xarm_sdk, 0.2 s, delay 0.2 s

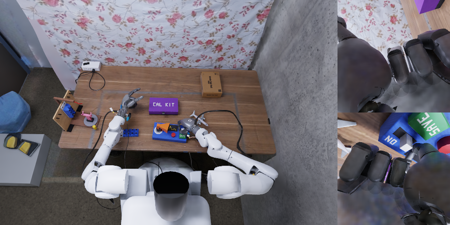R 426 -79 54, -1 26 -97, -100 -3 0, 0, tips -48 -160 222, -50 -164 224, -21 -142 134, -1 -145 130, 17 -146 120. L 631 174 160, 27 -96 -1, 86 24 -45, 95, tips -89 115 213, -94 232 210, -35 150 115, -16 152 116, 7 158 113. Camera -142 16 1306, 49 -2 -87, 0 -100 2
right.set_servo_cartesian([425.6, -78.7, 53.9, -180.0, 15.1, -88.2])
right.set_gripper_position(0)
right.move_thumb(-48.2, -159.6, 222.2)
right.move_index(-50.4, -163.5, 223.6)
right.move_middle(-20.6, -141.7, 133.6)
right.move_ring(-0.7, -144.8, 129.9)
right.move_little(17.2, -145.5, 119.5)
left.set_servo_cartesian([630.5, 174.4, 160.3, -91.1, 63.0, -165.3])
left.set_gripper_position(850)
left.move_thumb(-89.4, 114.7, 213.5)
left.move_index(-93.6, 231.7, 209.9)
left.move_middle(-35.4, 149.9, 115.0)
left.move_ring(-15.6, 151.7, 115.9)
left.move_little(7.3, 157.7, 113.4)

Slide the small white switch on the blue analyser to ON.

right.set_servo_cartesian([424.9, -97.2, 52.7, -180.0, 14.8, -88.6])
right.move_thumb(-48.3, -159.5, 222.3)
